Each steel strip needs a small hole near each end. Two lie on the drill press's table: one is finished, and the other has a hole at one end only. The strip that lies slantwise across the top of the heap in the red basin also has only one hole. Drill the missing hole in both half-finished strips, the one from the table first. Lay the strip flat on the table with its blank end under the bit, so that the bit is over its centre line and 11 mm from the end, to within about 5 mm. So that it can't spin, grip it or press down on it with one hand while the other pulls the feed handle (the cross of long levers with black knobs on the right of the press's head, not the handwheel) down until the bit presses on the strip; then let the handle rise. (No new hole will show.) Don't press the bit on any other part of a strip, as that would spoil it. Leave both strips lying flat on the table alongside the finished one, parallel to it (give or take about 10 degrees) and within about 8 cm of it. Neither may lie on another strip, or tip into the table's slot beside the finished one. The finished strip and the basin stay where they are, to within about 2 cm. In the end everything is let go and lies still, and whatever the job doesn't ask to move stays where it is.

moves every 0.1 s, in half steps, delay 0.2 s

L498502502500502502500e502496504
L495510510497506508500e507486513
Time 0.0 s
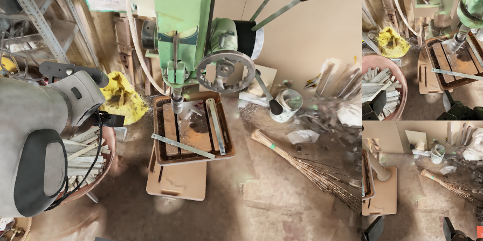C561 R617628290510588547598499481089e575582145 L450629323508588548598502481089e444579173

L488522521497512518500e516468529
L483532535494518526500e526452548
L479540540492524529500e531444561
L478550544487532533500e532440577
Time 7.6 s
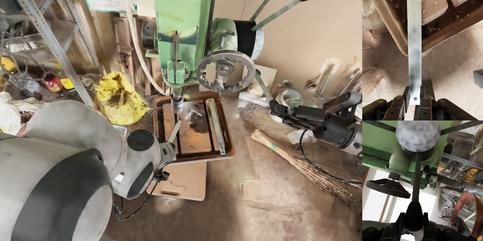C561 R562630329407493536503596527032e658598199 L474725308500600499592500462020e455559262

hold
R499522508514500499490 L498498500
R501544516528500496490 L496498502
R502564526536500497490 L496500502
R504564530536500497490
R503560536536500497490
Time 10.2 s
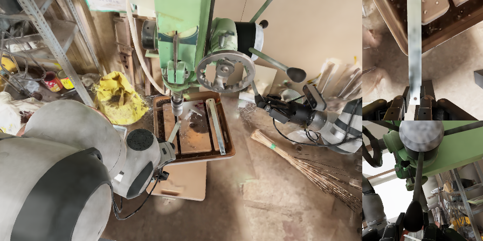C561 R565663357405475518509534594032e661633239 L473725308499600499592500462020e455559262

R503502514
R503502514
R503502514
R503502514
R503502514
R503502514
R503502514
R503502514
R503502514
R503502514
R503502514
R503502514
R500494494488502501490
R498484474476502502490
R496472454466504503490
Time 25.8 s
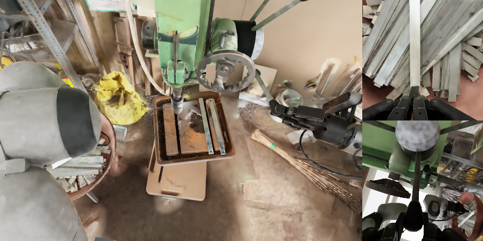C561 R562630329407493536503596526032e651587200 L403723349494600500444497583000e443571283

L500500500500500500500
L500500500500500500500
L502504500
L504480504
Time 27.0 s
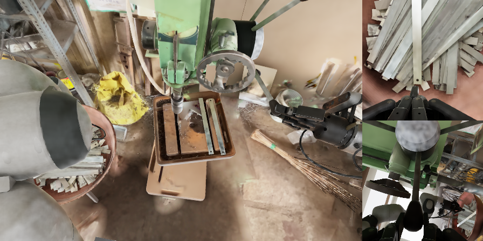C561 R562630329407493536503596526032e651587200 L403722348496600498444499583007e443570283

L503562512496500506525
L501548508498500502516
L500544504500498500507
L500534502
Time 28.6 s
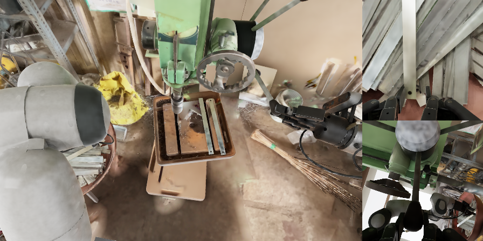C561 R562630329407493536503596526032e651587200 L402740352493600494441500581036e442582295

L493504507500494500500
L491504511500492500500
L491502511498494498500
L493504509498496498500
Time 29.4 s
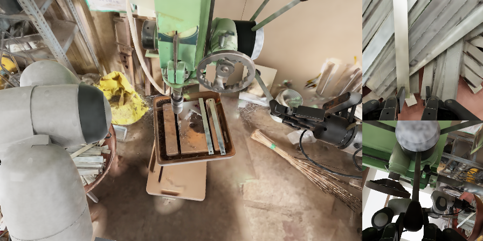C561 R562630329407493536503596526032e651587200 L400740356493600494436500577036e442584297

hold
hold
hold
hold
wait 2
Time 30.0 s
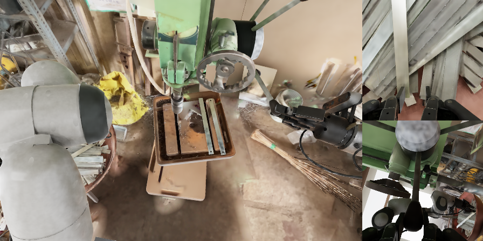C561 R562630329407493536503596526032e651587200 L400740356493600494436500577036e442585297

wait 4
L500492498
L502486498
L502480496
L502482496
L503486492
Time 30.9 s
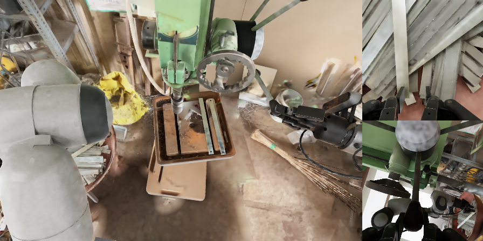C561 R562630329407493536503596526032e651587200 L400738356493600494436500577036e443584296

L507490491
L509492487
L509494489
L507496489
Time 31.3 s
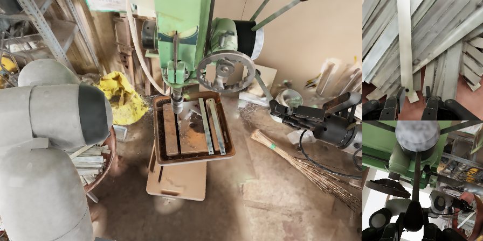C561 R562630329407493536503596526032e651587200 L401737354493600494436501577036e443582295

L507498493
L507496493
L504496496
L502496498
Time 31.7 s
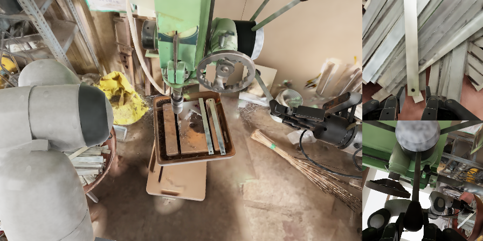C561 R562630329407493536503596526032e651587200 L402737353493600494436501577036e444581294

hold
hold
hold
hold
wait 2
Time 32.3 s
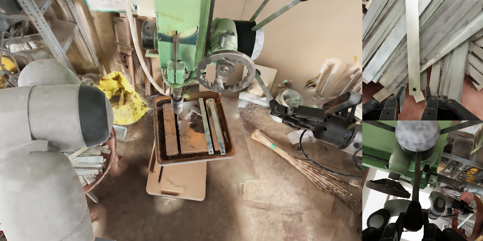C561 R562630329407493536503596526032e651587200 L402736353493600494436500577036e444581294

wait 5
L498508500502498502500
L498514500506498504500
L498518500506500504500
L500518500506500502500
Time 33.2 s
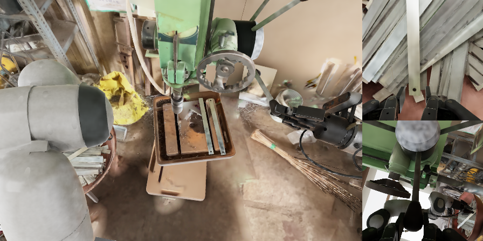C561 R562630329407493536503596526032e651587200 L402738352491600496435497576036e444581294

L498516502504500502500
L498510500
L500508500
L500506502
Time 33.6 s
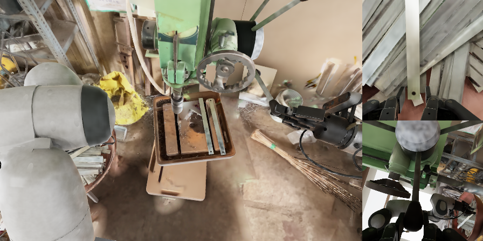C561 R562630329407493536503596526032e651587200 L402740352489599498436494576036e444582295

L500506502
L498506502
L498504502
L498504502
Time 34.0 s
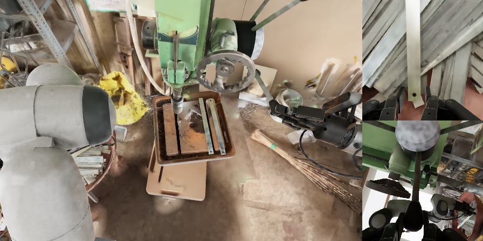C561 R562630329407493536503596526032e651587200 L402741352489599498435494576036e444583296

L500502502
L500502504
hold
hold
hold
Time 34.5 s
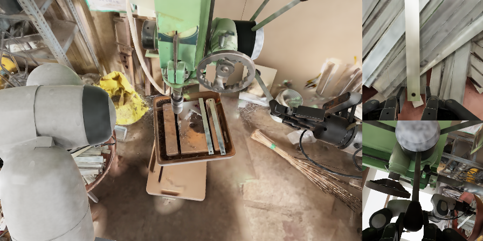C561 R562630329407493536503596526032e651587200 L402741352489599498435494576036e444583296

hold
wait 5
L500500498500500500463
L500500500500500500463
L500500500500500500467
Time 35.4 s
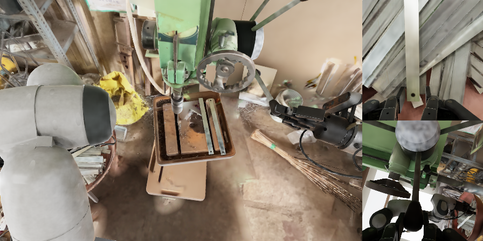C561 R562630329407493536503596526032e651587200 L402741353490599498435495576033e444583296

L500500500500500500476
L500500500500500500479
L500500500500500500479
L500492500500500500479
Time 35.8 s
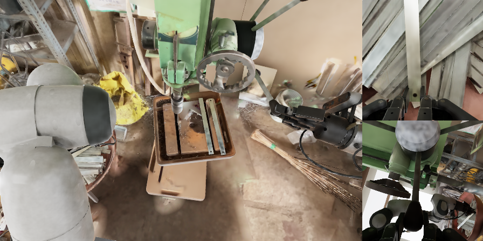C561 R562630329407493536503596526032e651587200 L402741353490599498435495576021e445582295

L500486500
L500472498
L498462496
L500450496500500498490
L500444496498500494490
L500442494498500494490
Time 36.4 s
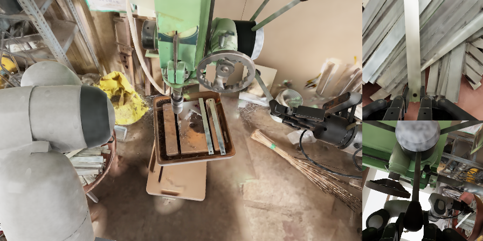C561 R562630329407493536503596526032e651587200 L402734353491600499435495576021e445578291

L500444496498500494490
L502450494498500494490
L500452496498500494490
L498472498
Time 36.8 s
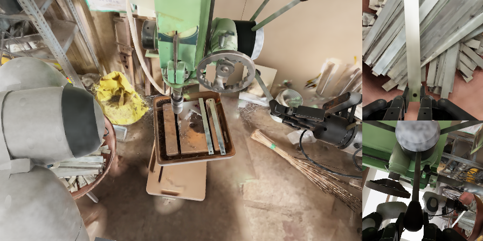C561 R562630329407493536503596526032e651587200 L403722352496600498435499576021e444572284

L498492496
L500506496
hold
hold
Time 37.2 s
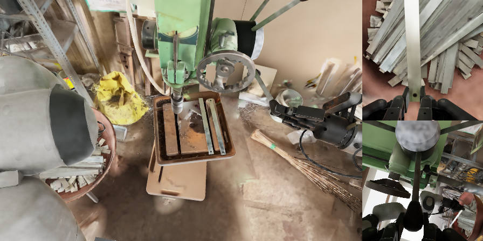C561 R562630329407493536503596526032e651587200 L403719352498600498435500576021e443569281

hold
hold
hold
hold
hold
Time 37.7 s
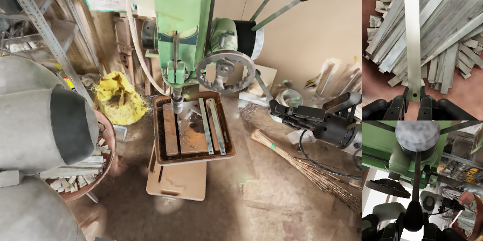C561 R562630329407493536503596526032e651587200 L403719352498600498435500576021e444569281

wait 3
L515500491500516500490
L530500482500532500490
L538498477500536498490
L534498477500536498490
L532498478500536498490
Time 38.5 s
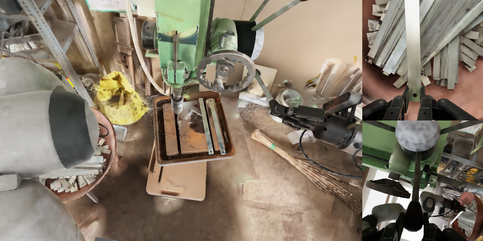C561 R562630329407493536503596526032e651587200 L408719349497600498451501587021e444568279

L536500479502536498490
L536498479502536500490
L534500477500536500490
L534500479500536500490
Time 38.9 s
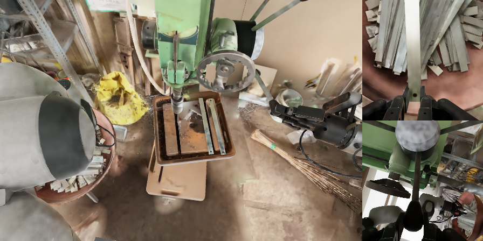C561 R562630329407493536503596526032e651587200 L415719344497600499477500597021e445565275

L534498479500536498490
L534498479500536498490
L534498477500536498490
L532500478500536500490
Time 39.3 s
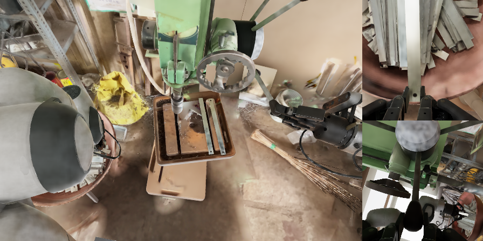C561 R562630329407493536503596526032e651587200 L422719340497600499505501600021e445563272

L534502477500536500490
L534500479500536500490
L534500479502536498490
L534500479502536498490
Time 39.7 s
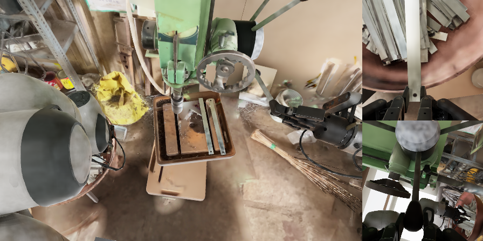C561 R562630329407493536503596526032e651587200 L430720335497600499533502594021e446561269

L534500477500536500490
L534500479500536500490
L534500481500536500490
L532500476500536498490
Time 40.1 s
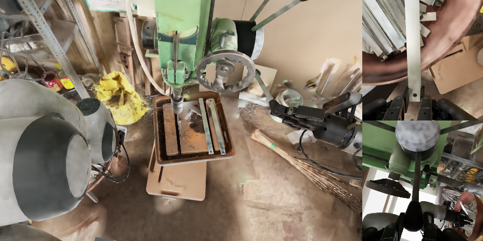C561 R562630329407493536503596526032e651587200 L438721330497600500561502579021e447560266

L532500476500536500490
L532500478500536500490
L534502479500536500490
L534502479500536498490
